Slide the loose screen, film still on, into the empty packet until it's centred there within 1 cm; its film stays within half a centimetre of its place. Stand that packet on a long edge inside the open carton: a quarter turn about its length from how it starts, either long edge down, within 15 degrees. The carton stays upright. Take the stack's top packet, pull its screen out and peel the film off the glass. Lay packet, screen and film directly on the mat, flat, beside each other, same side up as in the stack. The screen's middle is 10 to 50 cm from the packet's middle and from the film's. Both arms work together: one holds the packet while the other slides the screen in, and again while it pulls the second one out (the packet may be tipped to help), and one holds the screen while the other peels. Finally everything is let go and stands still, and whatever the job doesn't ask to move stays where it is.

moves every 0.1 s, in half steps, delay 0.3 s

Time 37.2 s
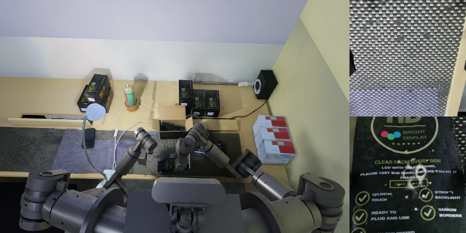C555 R505810378477597501502500600089e591767346 L459805384500600500498500400086e425778331

R522540498500500534490 L576524476e517492499
R527552498500500544490 L582528477e515490503
R530552499499502540490 L565536485
R526546497500502534490 L549540490
R514534499499502524490 L531534493
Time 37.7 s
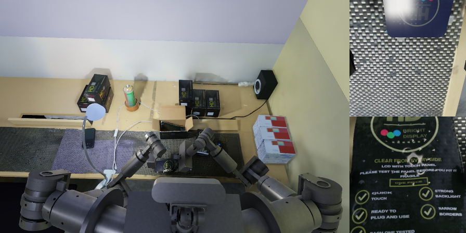C555 R507815378457590501501499600089e603776340 L474810380500600500498500400086e428776330

R510526497499502514490 L519524495e483500520
R503510500499500508490 L509512495e479500522
R503504500 L497504500
L499502496
L499502496
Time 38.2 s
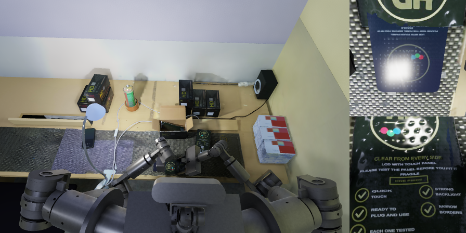C555 R511824378436577502502500600089e620787328 L485817379500600500498500400086e430775330

L499502498
L499502498
hold
hold
hold
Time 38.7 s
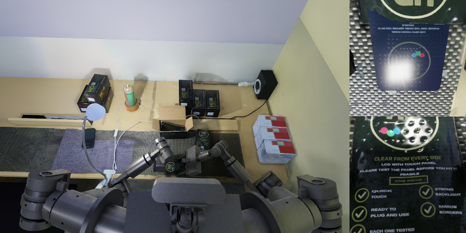C555 R511824378436577501502500600089e620787327 L485818379500600500498500400086e429775331

hold
L493514501
L486526501
L482532500500502500500
L482534500e465512508
L490526500e470508514
L494518502
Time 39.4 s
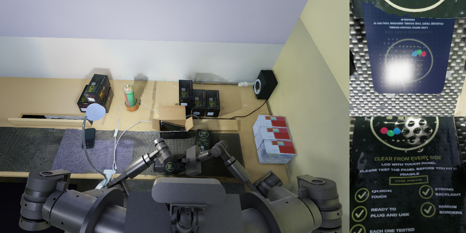C555 R511824378436577501502500600089e620787327 L483821379500600500498500400086e427777331

L498508501
hold
hold
hold
L500500500500500500478
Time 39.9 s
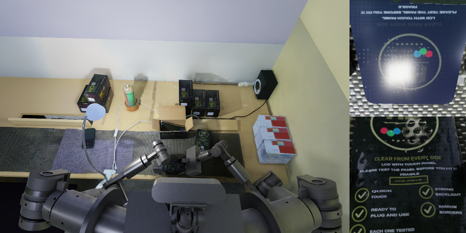C555 R511824378436577501502500600089e620787327 L481826379500600500498500400086e422778332

L500500500500500500478
L500500500500500500491
L500500500500500500492
L500500500500500500492
hold
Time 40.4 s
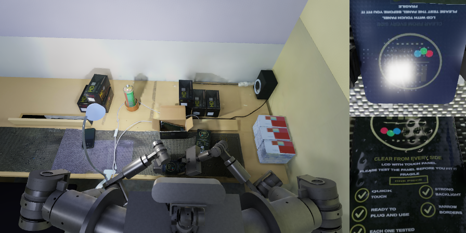C555 R511824378436577501502500600089e620787327 L481826379500600500498500400073e421779332

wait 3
L487500500
L473500499
L446500501
L426500501
L419502502
L419502502
L439502501
L462502501
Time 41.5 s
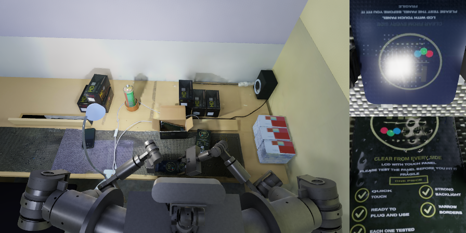C555 R511824378436577501502500600089e620787327 L468826379500600500498500400073e414782331

L483500501
L496500501
hold
hold
R500500500500500500514 L500500500500500500514
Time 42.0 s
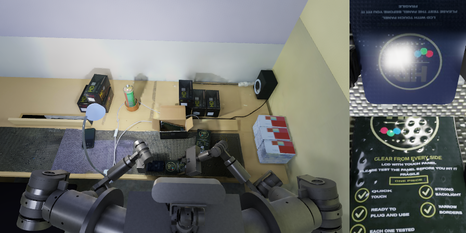C555 R511824378436577501502500600089e620787327 L457826379500600500498500400073e405785329

R500500500500500500508 L500500500500500500512
R499500498
R499498498
R493482501500500500488 L500498500
R487466500502500499488
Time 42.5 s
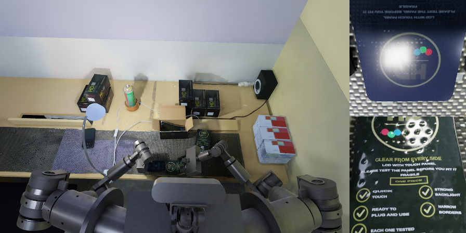C555 R511824378436577501502500600096e620787328 L457826379500600500498500400085e405785329

R454474501502500496495
R427488503499500493500
R408494501499500493500
R399496503501500492500
R416500499499500493500
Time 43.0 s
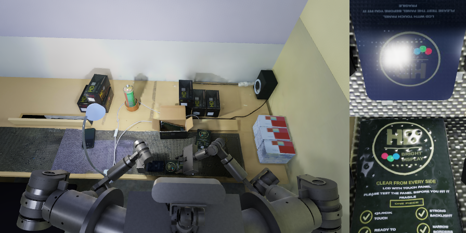C555 R505820378438578502503500600086e613784330 L457826379500600500498500400085e405785329

R435504499e435472499
R455510499e455482493
R469508497
R486504499
R496500498
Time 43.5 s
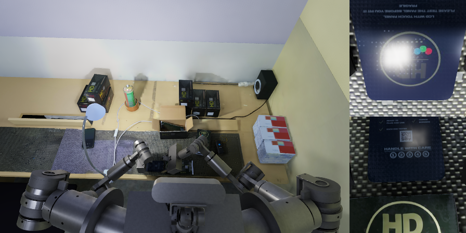C555 R484821379442582502503500600085e594777334 L457826379500600500498500400085e405785329

hold
hold
R500506500502498499500 L500498500
R500512500 L500496500500502500500
R500512500
R500512500
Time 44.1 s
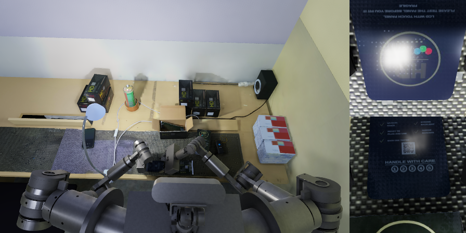C555 R481822379442582502503500600085e591776334 L457826379500600500498500400085e405785330

R500510500
R500508500
hold
hold
R500500500
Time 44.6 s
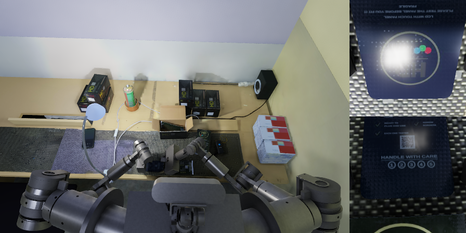C555 R481825379442582502502499600085e591776333 L457826379500600500497500400085e405785330

hold
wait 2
R500500500500500500478
R497502500500500500478 L500502500
R497502500500500500492
R499502498500500500493
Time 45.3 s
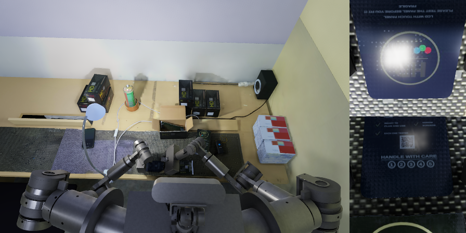C555 R482825379443582502502499600078e592776333 L457826379500600500497500400085e405785330

R500502500500500500514
R500502500500500500514
R500500500500500500505
hold
hold
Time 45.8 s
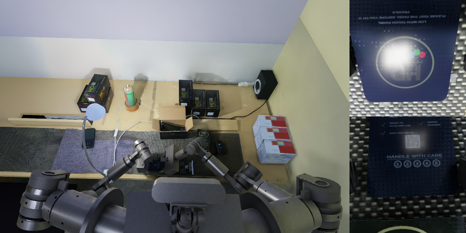C555 R481825379442582502502499600081e591775333 L457826379500600500497500400085e405785330

hold
R500500500500500500479
R500500500500500500479
R502500499500500500492
R500500500500500500493
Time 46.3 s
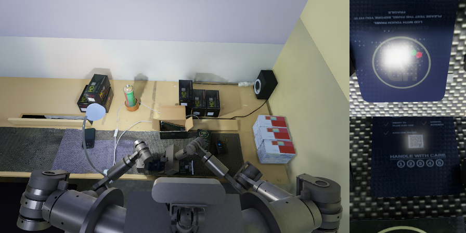C555 R481825379442582502502499600078e591775333 L457826379500600500497500400085e405785330

R500502500500500500493
R500500500500500500493
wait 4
R500500500500500500514
R500500500500500500513
R500500500500500500505
hold
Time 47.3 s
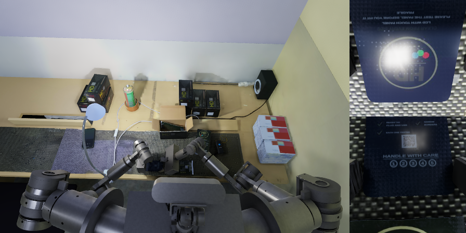C555 R481825379442582502502499600075e591776333 L457826379500600500497500400085e405785330

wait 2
R499502498
R497502500
hold
R497502500
hold
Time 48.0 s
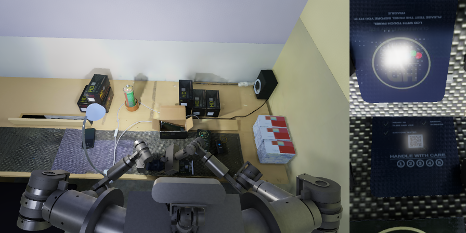C555 R481825379442582502502499600084e591775333 L457826379500600500497500400085e405785330

hold
R500500500500500500479
R500500500500500500479
R502502499500500500492
R502500499500500500493
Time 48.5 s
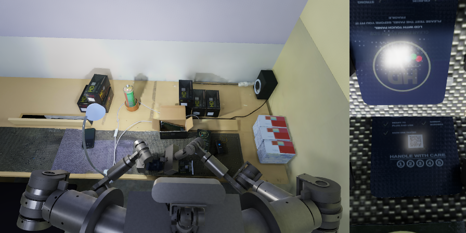C555 R480825379442581502502499600078e591775333 L457826379500600500497500400085e405785330

R500500500500500500493
R500500500500500500493
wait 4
R500500500500500500516
R500500500500500500516
R500500500500500500506
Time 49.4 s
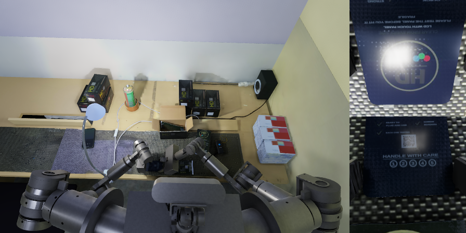C555 R480825379442581502502499600071e591775333 L457826379500600500497500400085e405785330

hold
hold
hold
hold
hold
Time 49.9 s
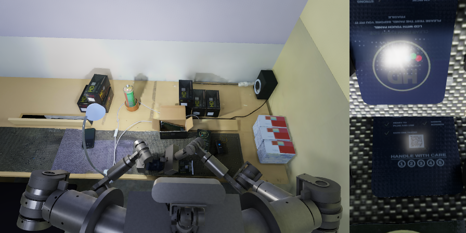C555 R480825379442581502502499600086e591775333 L457826379500600500497500400085e405785330

R500496500 L500500503
R500492500 L498500504
R498494507 L498500504
R496498511500498500500 L499500506
R495500509 L499500506500498500500
R496500508 L498500507
R498502504 L498500504
R500502500
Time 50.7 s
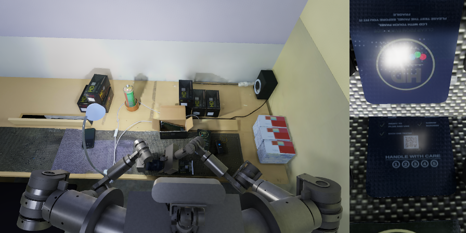C555 R480824380443582501502500600086e590775334 L456826380500600500497500400085e405785330

hold
hold
hold
hold
R499502498
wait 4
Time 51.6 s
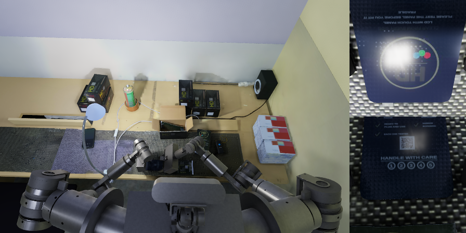C555 R480825381442582501502499600086e590774335 L456826381500600500498500400085e405785331

hold
R498502501
hold
R500500500500498500477
R500500500500498500477
R500500500500500500491
R500500500500500500491
R500500500499500498491
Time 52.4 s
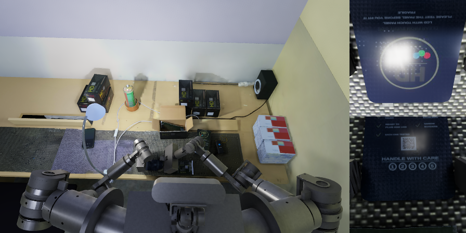C555 R480825381442582501501500600072e590774335 L456826381500600500498500400085e405785331

R500500500
hold
hold
hold
L501500502
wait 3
L500500500500500500482
L500500500500500500482
L500500500500500500493
